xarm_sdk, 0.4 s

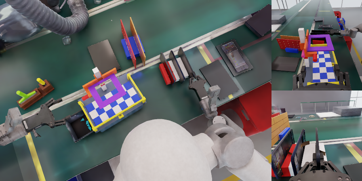R 309 -373 68, 100 -8 0, -8 -100 1, 7. L 345 221 285, 11 -96 -26, -99 -11 1, 67. Camera 90 43 1037, 26 -12 -96, -42 -91 0
right.set_servo_cartesian([309.1, -373.0, 67.8, 72.9, -89.6, 102.4])
right.set_gripper_position(88)
left.set_servo_cartesian([344.6, 221.2, 285.4, 177.7, -74.9, -81.2])
left.set_gripper_position(805)

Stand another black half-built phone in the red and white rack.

right.set_servo_cartesian([308.2, -373.1, 61.3, 64.7, -89.6, 110.6])
right.set_gripper_position(0)
left.set_servo_cartesian([344.6, 221.1, 285.2, 177.7, -74.9, -81.2])
left.set_gripper_position(815)
